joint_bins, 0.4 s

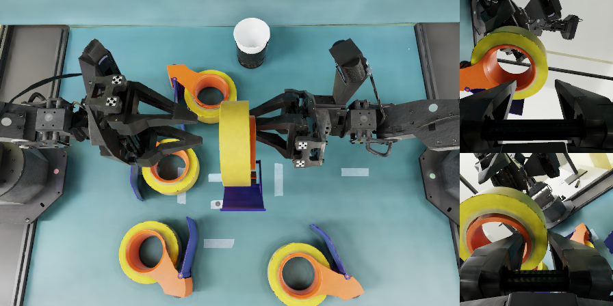R joints -10 -2 50 -12 -49 45, 36 -12 234, -1 100 1, 80 1 -60, 25. L joints 2 -23 54 8 -30 -107, 6 67 300, -1 -100 -2, 19 -2 98, 50. Camera -135 -4 679, 28 4 -96, 1 -100 -4

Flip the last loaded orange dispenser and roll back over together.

128 128 128 127 128 129 0 128 135 122 125 125 131 204
